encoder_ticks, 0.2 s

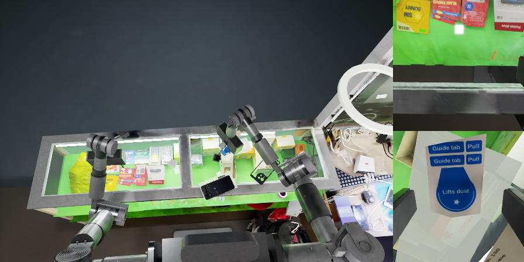R joints 158 -93 -130 -44 36 104 -91, 550 -142 41, 0 0 -100, 86 51 0, 55. L joints -117 -86 106 -110 -13 135 -22, 457 428 118, 0 2 -100, 1 -100 -2, 80. Camera 31 45 1314, 44 -2 -90, -6 -100 -1
3850,992,574,1543,2462,3235,1015,55,716,1066,3252,797,1904,3582,1795,80

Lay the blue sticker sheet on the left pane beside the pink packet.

3850,992,574,1543,2462,3235,1015,55,716,1066,3252,797,1904,3582,1795,80
